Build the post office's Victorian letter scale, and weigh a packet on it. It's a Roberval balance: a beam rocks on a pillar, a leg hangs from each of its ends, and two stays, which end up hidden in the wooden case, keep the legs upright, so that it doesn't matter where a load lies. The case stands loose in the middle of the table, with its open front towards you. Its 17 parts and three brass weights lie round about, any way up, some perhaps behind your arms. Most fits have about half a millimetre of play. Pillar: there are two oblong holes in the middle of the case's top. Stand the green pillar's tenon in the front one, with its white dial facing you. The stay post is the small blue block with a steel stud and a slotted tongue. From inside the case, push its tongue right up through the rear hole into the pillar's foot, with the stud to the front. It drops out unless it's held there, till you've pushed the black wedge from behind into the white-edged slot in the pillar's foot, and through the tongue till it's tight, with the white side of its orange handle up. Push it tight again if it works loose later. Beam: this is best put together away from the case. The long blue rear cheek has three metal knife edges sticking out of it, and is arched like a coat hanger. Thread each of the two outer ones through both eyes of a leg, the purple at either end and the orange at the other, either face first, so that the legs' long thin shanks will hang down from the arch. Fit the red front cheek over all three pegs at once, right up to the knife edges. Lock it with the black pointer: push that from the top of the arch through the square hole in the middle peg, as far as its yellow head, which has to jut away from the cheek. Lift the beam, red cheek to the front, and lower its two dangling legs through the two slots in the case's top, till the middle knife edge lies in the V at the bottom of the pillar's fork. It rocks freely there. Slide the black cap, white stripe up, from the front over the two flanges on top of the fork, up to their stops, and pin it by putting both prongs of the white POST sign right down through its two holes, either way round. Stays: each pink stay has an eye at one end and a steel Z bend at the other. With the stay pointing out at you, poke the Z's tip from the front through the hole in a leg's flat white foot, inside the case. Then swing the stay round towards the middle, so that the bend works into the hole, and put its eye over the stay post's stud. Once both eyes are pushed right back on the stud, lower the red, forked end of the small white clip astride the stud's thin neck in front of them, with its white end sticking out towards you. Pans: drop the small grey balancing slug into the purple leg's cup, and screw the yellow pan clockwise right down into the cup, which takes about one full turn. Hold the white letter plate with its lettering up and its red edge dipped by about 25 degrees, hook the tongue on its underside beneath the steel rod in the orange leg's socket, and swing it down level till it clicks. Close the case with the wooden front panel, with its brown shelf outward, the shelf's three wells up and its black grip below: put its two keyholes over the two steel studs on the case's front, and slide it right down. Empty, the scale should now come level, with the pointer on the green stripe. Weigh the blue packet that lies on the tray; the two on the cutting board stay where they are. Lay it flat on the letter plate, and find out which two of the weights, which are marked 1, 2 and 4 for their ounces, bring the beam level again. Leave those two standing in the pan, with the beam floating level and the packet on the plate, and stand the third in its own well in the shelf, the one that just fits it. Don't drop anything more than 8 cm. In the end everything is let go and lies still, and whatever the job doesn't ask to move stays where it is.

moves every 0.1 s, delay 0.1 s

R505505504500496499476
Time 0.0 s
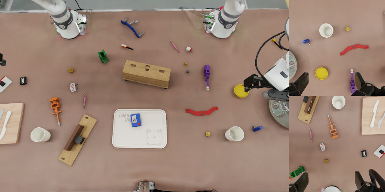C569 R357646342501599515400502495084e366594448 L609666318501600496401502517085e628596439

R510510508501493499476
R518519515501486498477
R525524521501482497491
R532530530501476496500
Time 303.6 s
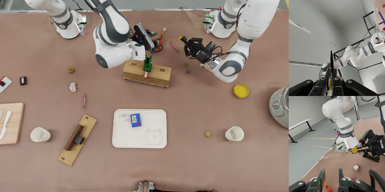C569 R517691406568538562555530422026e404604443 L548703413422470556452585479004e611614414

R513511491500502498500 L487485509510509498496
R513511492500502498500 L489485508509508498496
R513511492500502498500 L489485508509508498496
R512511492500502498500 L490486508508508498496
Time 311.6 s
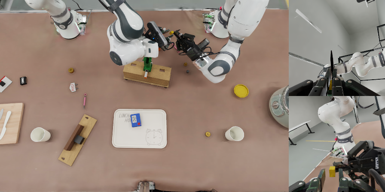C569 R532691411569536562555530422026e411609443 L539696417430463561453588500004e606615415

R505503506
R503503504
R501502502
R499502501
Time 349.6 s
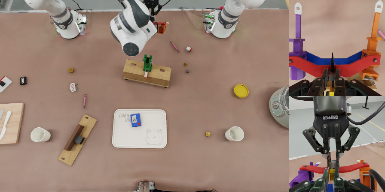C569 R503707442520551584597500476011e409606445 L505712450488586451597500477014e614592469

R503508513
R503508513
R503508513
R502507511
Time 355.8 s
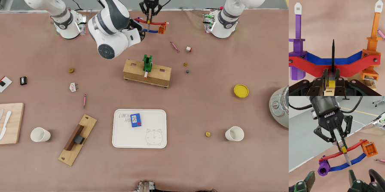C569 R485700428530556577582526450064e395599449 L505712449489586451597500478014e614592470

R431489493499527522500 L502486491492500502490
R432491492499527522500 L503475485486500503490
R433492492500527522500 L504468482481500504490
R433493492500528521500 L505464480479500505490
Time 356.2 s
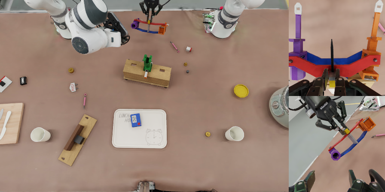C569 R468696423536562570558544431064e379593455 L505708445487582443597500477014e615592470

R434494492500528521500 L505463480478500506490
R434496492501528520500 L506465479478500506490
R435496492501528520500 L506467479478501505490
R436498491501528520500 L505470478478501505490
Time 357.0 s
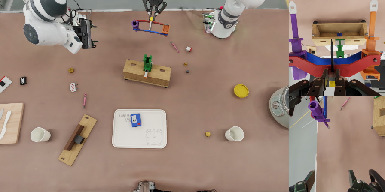C569 R434694413544572554493563423064e356591472 L508689430480545413597500478014e620592473

R438505490502529518500 L502487477478501504490
R439507490502530517500 L500494476478501504490
R439508490503530517500 L498500476478500504490
R440510490503530517500e494507538 L496507476480500503490
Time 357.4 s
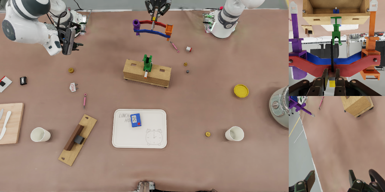C569 R414695407546577545457564436063e352592481 L511681421477519404597501477014e617592472

R440511490503530517500 L495512476482500502490
R440513489503530517500 L492514476487500501490
R441515489503530518500 L491514476490500501490
R441517489503530517500 L490513474495500500490
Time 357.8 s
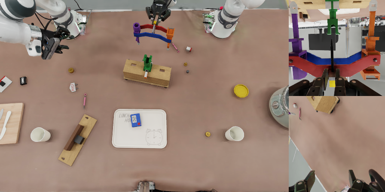C569 R399698403547580538434560455064e353593485 L511682414477503403597501477014e610593470

R441517489504530517500 L489510472
R441519489504530516500 L488509471
R440521488505530516500 L486508470
R440524487505530516500 L484511470
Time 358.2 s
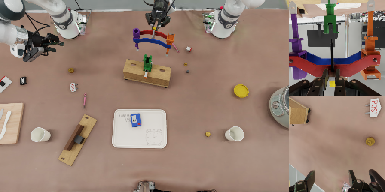C569 R383702398545584529416551483064e355593487 L511682406477499403597501477014e606595467

R439527486506530516500 L483513470
R439530485507530515500 L483514470
R438532485508530515500 L483515470
R437532485509530515500 L484515474
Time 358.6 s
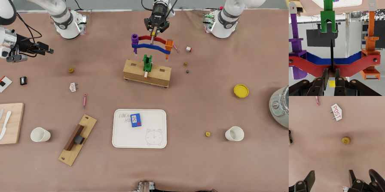C569 R367708394544588520410541514064e357592484 L509682398477498403597501477014e605595464

R436532483509530515500 L485515478
R436532482509529514500 L486514486
R436532482509529514500 L487513492
R435533483509529513500 L488512496
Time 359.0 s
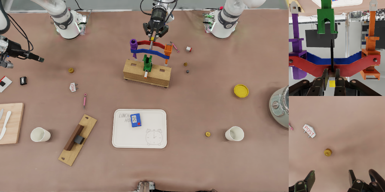C569 R350717389540591514416529546064e358591475 L508683392478499403598501478014e603596462

R436534483509530513500 L488512497
R437534482508530512500 L489511497
R439535481508531511500 L491511497
R443534480507530510500 L492509497
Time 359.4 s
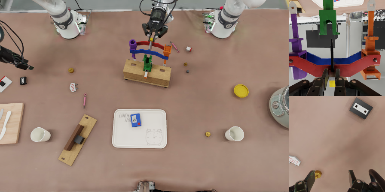C569 R332726385534594511433516572064e357592461 L507684392477499403597501477014e603596462

R445533481507529509500 L493508497
R451530482506525508500 L494507497
R456527484505523507500 L494507497
R463522486504519506500 L494507497
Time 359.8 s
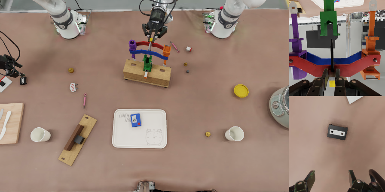C569 R316735380529595508455506589063e356595447 L506684392477499403597500477014e602596461

R468519488503517505500 L494507497
R476514490502513504500 L494507497
R481510492501510503500 L495507497
R488506494500506502500 L496506498
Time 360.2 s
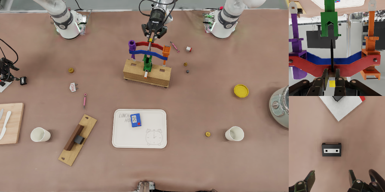C569 R307741378526596508471500596063e354599437 L506685392477500403597500477014e601597461

R492503496500504502500 L497503499
R495501497
R497500498
R497500499 L501498501
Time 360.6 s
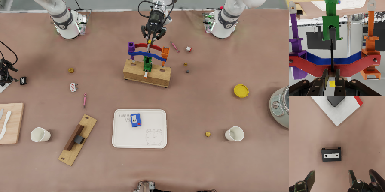C569 R306741377526596508473499596063e354600435 L505687391477500403597500477014e600597460

R498500499 L501498501
R498500499 L502498501
R498500499 L502498501
R498500499 L502498501
R498500499 L502498501
R498501499 L502498501
L502498501
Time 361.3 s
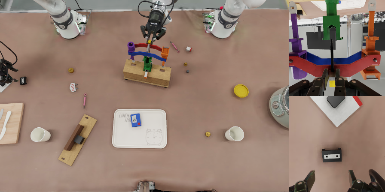C569 R305741377525596507474500597063e354600435 L505686391477500403597500477014e600597460

L502498501
L502498501
L502498501
L502498501
L502498501
L502498501
L501503500
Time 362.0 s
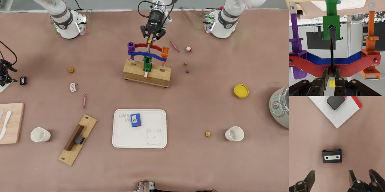C569 R305741376525597507474500597063e354600435 L504686391477500403597500477014e600597460

L500508499
L499513498499500500490
L499517497
L498521497
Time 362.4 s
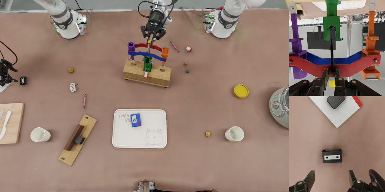C569 R305742376525597507474500597063e354600435 L504688391476500403597500476014e599598460

L499523497
L499519497
L498517497
L497514497
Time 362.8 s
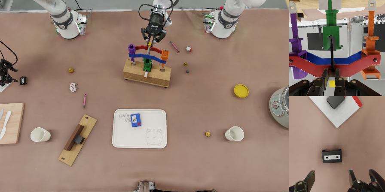C569 R305742376525597507474500597063e354600435 L505692391476500403597500476014e596599458

L496513498
L496511498
L496512498
L495512498
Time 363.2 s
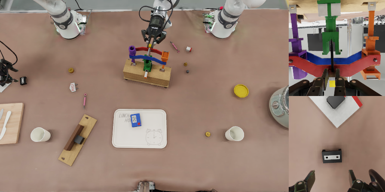C569 R305742376525597507474500597063e354600435 L505695391476501403597500476014e595600458

L495512498
L495510498
L495508498
L495506498
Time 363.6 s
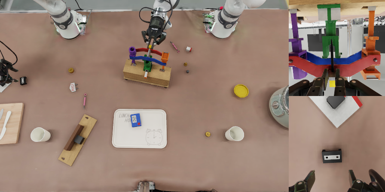C569 R305742376525597507474500597063e354600435 L505697391476501403597500476014e593601457

L495505498
L495504498
L496504499
L498503500
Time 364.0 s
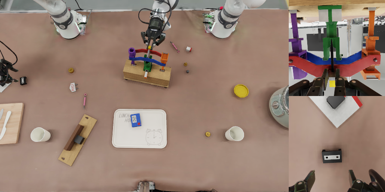C569 R305742376525597507474500597063e354600435 L504698390477500403597500477014e591602456

hold
hold
L500498502
L500498502
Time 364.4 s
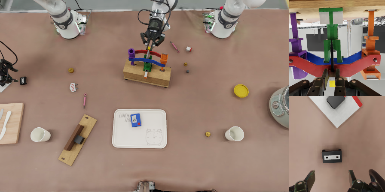C569 R305742376525597507474500597063e354600435 L504698390477500403597500477014e590602456

L500498502
L501498501
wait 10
L502499501499500500490
L502499501
L502499501
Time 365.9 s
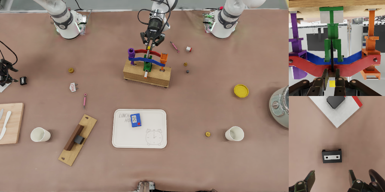C569 R305742376525597507474500597063e354600435 L504698390477499403597500477014e590602456

L502500501
L502501501
L502501501
L502501501
L502501501
L502501501
L502501500
L502501500
L502501500
L502501500
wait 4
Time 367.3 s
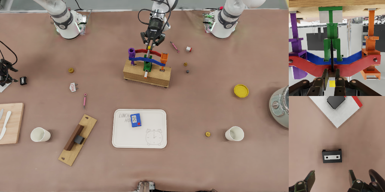C569 R305742376525597507474500597063e354600435 L504698390477499403597500477014e590602456

hold
hold
L499499500500501500490
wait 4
L500502500
L500505500
L500508500
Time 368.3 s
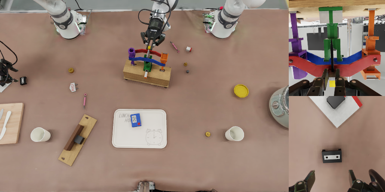C569 R305742376525597507474500597063e354600435 L504698391477498403597500477014e590602456

L499510500
L498512500
L498513500
L497512499
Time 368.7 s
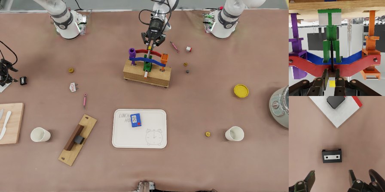C569 R305742376525597507474500597063e354600435 L505699391476498403597500476014e590603456

L497511500
L497510500
L496508500
L496507500
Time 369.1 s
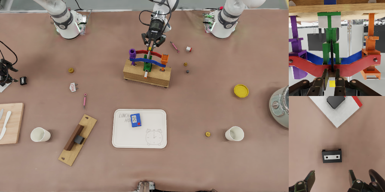C569 R305742376525597507474500597063e354600435 L505700390476499403597500476014e589603456

L496507500
L496507500
L496507500
L496506500
L496505500
L496503500
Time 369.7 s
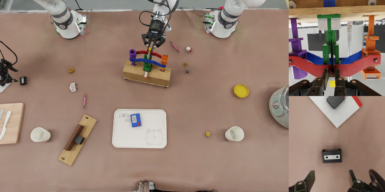C569 R305742376525597507474500597063e354600435 L505702390476498403597499476014e588604455

L497501500
L498499500
L500498499
L501498499
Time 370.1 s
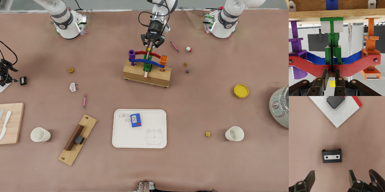C569 R305742376525597507474500597063e354600435 L504703391476499403597500476014e587605455

L502498499
L502498499
L502498499
L502498499
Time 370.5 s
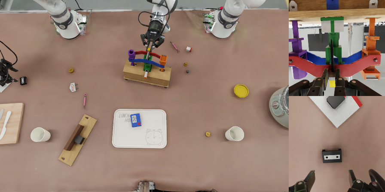C569 R305742376525597507474500597063e354600435 L504703391476499403597500476014e587605455

L502498499
L502498499
L502498499
L502498499
L501499499
L501499500
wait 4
L501502500
L501504500
L501507500
L501510500
L501513500
L500515500
L500516500
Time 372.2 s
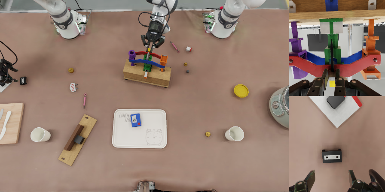C569 R305742376525597507474500597063e354600435 L504704390476499403597499476014e586605455

L499516500
L497515500
L497514500
L497512499
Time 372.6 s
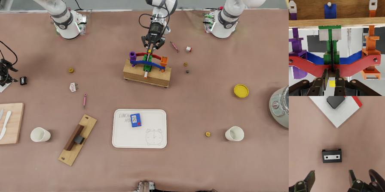C569 R305742376525597507474500597063e354600435 L505707391477499403597499477014e585606454

L497509499
L497506500
L497504500
L497504500
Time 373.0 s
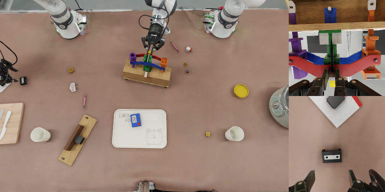C569 R305742376525597507474500597063e354600435 L505708390477499403597499477014e583608453

L497504500
L497504500
L497504500
L497504500
L497504500
L498503500
L499502500
hold
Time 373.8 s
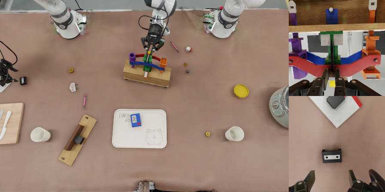C569 R305742376525597507474500597063e354600435 L504709390476498403597500476014e582608453

hold
hold
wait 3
L500501500500500500518
L500501500500500500518
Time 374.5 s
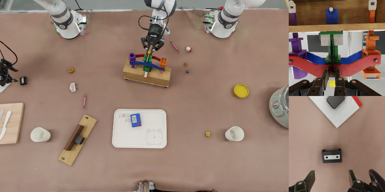C569 R305742376525597507474500597063e354600435 L504709390476498403597500476014e582608453

L500501500500500500518
L500503501501500500510
L501505501
L502506501
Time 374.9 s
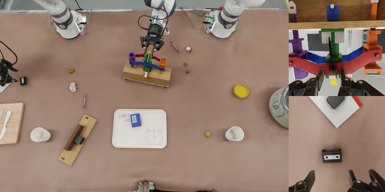C569 R305742376525597507474500597063e354600435 L504708390476497403597500476032e582608453

L502506501
L502506501
L502506501
L502506501
L502506501
L502506501
L502505501
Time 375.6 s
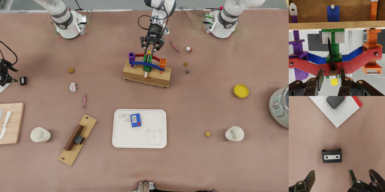C569 R305742377525597507474500597063e354600435 L503708390476497403597500476032e582608453

L503504500
L503502500
L503501500
L503501500
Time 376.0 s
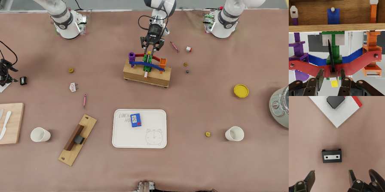C569 R305742377525597507474500597063e354600435 L504709390476498403597500476032e582609453

L503501500
L503501500
L503500500
L503500500
L502500499
L502500499
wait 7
R497507498500499500512
R493515496500499500512
R491524494500498500512
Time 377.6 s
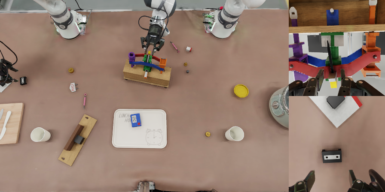C569 R305742377525597507474500597069e354600435 L504710390476498403597500476032e582609453

R489530493
R488532491
R490532489
R493530489
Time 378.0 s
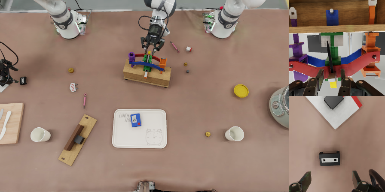C569 R304746378525596508473499596076e353601432 L504710390476498403597500476032e582609453

R495528489
R496525489
R495522490
R495521490
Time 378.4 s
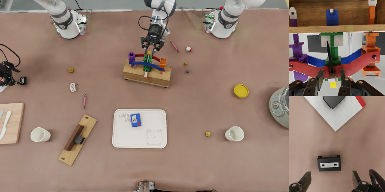C569 R305750377525596509473498596076e353603429 L504710390476498403597500476032e582609453

R495521490
R496522491
R496520491
R495518491
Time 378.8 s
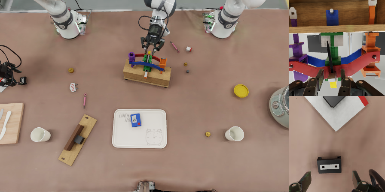C569 R305752377525596509473498596076e353604428 L504710390476498403597500476032e582609453

R495516491
R494515491
R494514491
R494514491
R494514491
R495514490
R495514490
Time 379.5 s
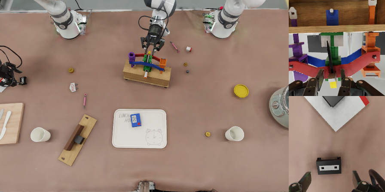C569 R305752377525597508473499596076e353605427 L504710390476498403597500476032e582609453

R495514492
R495512494
R496511494
R496510494
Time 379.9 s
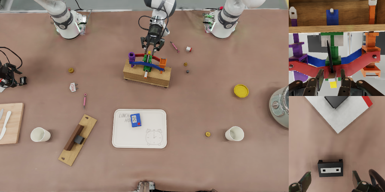C569 R305754376525597508473499596076e352605426 L504709390476498403597500476032e582609453

R496509494
R496509494
R497509494
R497509495
R497509495
R497509495
R497509495
R497509495
R497509496
R497507497
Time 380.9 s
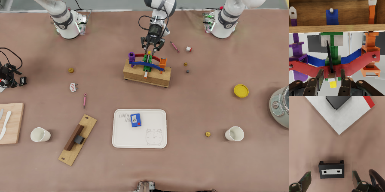C569 R304754376525597507473500596076e352606425 L504709390476498403597500476032e582608453

R498504498
R499501498
hold
hold
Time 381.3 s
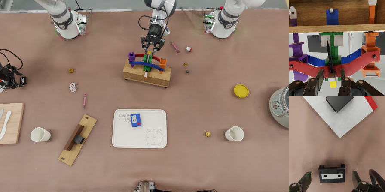C569 R304756375525597508473499596076e352607424 L504709390476498403597500476032e582608453

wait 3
R501502501
R502505501
R502506502
R502508502
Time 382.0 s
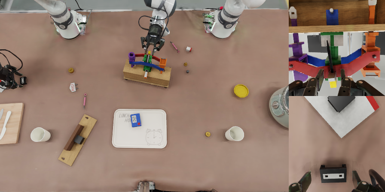C569 R304756375525597507473500596076e352607423 L504709390476498403597500476032e582608453

R501507503
R501505503
R501503502
R501502502
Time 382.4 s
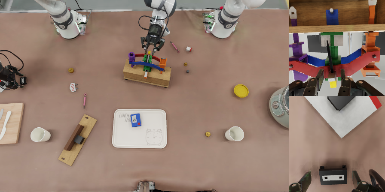C569 R304758375525597507473500596076e351608423 L504709390476498403597500476032e582608453

R500502502
R500501502
R500501502
R500501502
R500501502
R500501502
R501501502
R501501502
R501501502
R501501502
R501501502
R501501502
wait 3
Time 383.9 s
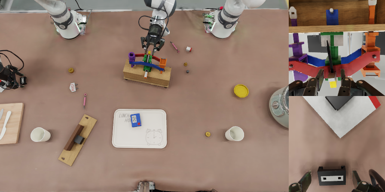C569 R304758375525597507473500596076e351608423 L504709390476498403597500476032e582608453

hold
R501500499500499500460
R500500499500499500460
R500500499500500500460
